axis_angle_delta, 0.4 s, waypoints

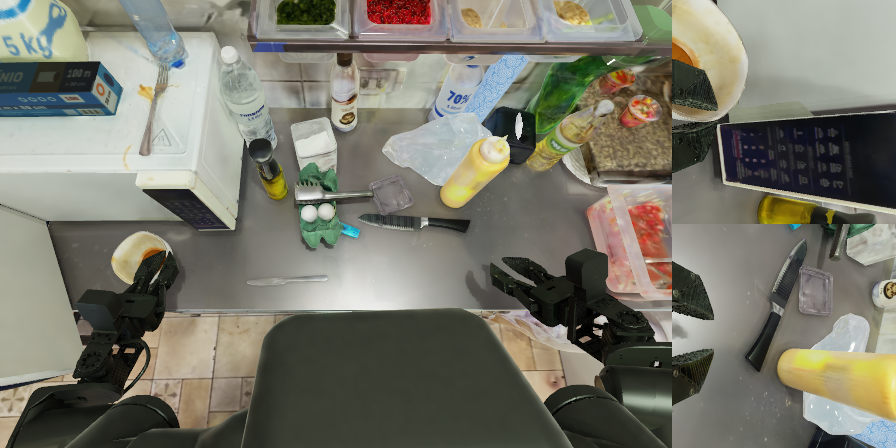R 267 -341 142, 62 25 -74, 37 -93 0, 29. L 289 396 129, 89 -2 -46, -7 -99 -9, 10. Camera 131 25 813, 32 -1 -95, 0 -100 1

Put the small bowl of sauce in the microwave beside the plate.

right position: 0.0 0.1 0.0; rotation: -0.17 0.30 0.94 0.4; gripper: 3.0
left position: 7.6 5.8 -0.4; rotation: 0.13 -0.04 0.99 6.6; gripper: 0.0
